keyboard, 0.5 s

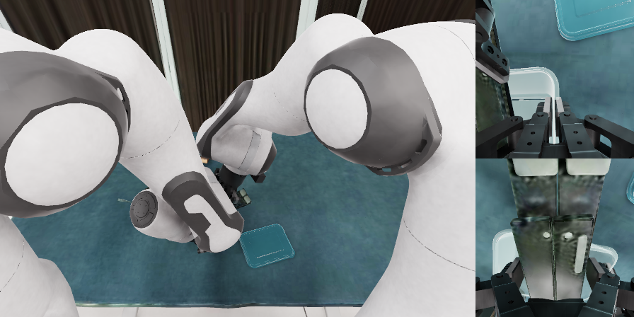R -66 673 498, -39 90 -19, 41 -1 -91, 60. L -86 701 418, 28 88 38, 17 34 -92, 3. Camera 752, 0 69 72, 100 1 0

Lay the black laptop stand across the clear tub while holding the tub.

R> a1 f7 x40 L> x3
